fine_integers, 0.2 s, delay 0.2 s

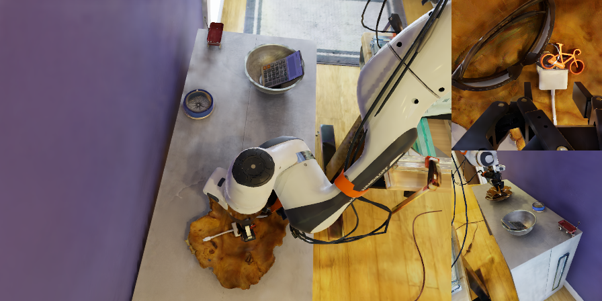R 511 441 58, 3 0 -100, -35 94 -1, 49. Camera 531 664 899, 3 -45 -89, -100 -8 0
51052,44088,5795,-5505,30613,-32,4862

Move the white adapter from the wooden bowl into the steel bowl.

51423,44940,3226,-5233,30701,186,4796
